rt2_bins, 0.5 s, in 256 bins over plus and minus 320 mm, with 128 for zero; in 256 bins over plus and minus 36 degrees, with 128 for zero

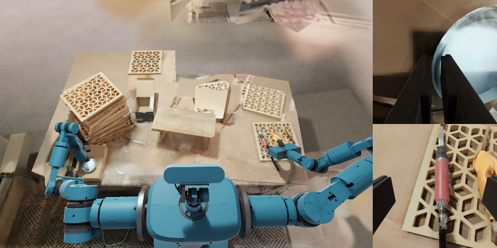R 441 -509 141, 68 15 -72, 21 -98 0, 72. L 389 641 86, -19 -11 -98, -84 -49 22, 7. Camera -141 15 1314, 54 0 -84, -1 -100 -1

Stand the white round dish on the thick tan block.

0 128 128 128 128 128 128 1 128 128 126 128 128 128 255
